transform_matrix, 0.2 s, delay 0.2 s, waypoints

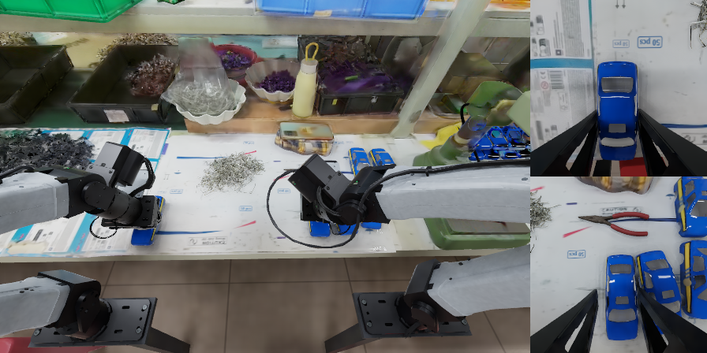R 233 -152 45, 57 -2 -82, -2 -100 1, 55. L 213 264 25, 33 0 -94, 0 -100 0, 52. Camera -92 -7 552, 63 -3 -77, -2 -100 2
right matrix: 0.822 -0.022 0.570 0.233 -0.011 -1.000 -0.023 -0.152 0.570 0.013 -0.822 0.045; gripper: 0.055
left matrix: 0.943 0.003 0.333 0.213 0.004 -1.000 -0.001 0.264 0.333 0.002 -0.943 0.025; gripper: 0.052

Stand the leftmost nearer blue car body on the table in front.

right matrix: 0.826 -0.011 0.563 0.232 -0.003 -1.000 -0.015 -0.153 0.563 0.011 -0.826 0.043; gripper: 0.054
left matrix: 0.942 0.005 0.336 0.213 0.006 -1.000 -0.002 0.264 0.336 0.004 -0.942 0.025; gripper: 0.026
